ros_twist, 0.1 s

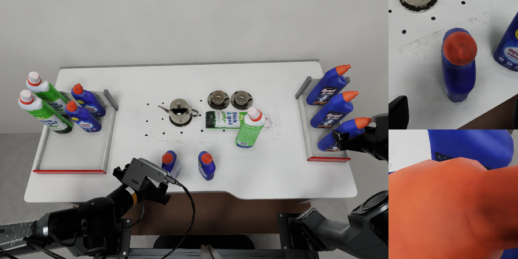R 275 -465 178, 71 7 -70, 12 -99 2, 88. L 151 137 203, 56 -32 -77, -50 -87 0, 78. Camera -11 7 862, 41 2 -91, -2 -100 -3

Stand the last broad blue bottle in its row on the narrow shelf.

right_twist: {linear: {x: 0.003, y: 0.003, z: -0.055}, angular: {x: 0.00, y: 0.00, z: 0.00}}
right_gripper: {position: 0.047}
left_twist: {linear: {x: 0.088, y: -0.051, z: -0.126}, angular: {x: -0.01, y: -0.01, z: -0.10}}
left_gripper: {position: 0.077}
